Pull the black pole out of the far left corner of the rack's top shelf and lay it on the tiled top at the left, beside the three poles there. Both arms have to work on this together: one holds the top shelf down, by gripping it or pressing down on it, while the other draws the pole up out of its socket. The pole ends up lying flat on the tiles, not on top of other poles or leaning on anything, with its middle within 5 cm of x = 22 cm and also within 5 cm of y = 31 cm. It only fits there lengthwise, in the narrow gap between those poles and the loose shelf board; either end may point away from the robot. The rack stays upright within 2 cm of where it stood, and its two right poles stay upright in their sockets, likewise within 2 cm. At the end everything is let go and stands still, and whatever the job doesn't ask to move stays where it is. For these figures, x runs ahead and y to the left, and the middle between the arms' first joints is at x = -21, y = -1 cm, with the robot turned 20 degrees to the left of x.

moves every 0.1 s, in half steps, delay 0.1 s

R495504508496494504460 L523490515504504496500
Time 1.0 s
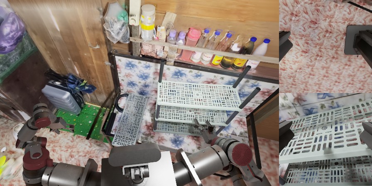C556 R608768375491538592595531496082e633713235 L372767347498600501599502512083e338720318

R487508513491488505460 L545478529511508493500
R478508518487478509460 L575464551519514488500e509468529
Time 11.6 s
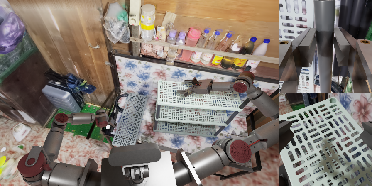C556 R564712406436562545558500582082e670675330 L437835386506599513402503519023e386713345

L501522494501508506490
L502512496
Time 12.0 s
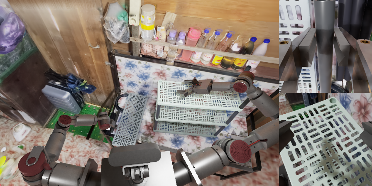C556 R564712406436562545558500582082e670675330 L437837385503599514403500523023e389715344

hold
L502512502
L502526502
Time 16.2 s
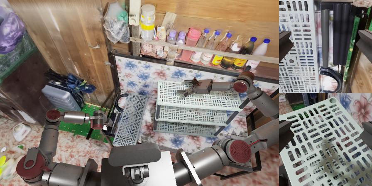C556 R564712406436562545558500581082e670675330 L436815377503599514403499522081e377703347

hold
hold
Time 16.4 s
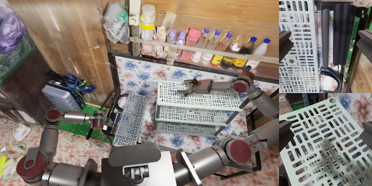C556 R564712406436562545558500581082e670675330 L436815377503599514403499522081e377703347

hold
hold
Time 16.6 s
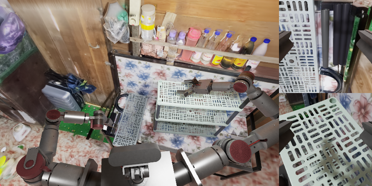C556 R564712406436562545558500581082e670675330 L436815377503599514403499522081e377703347

done
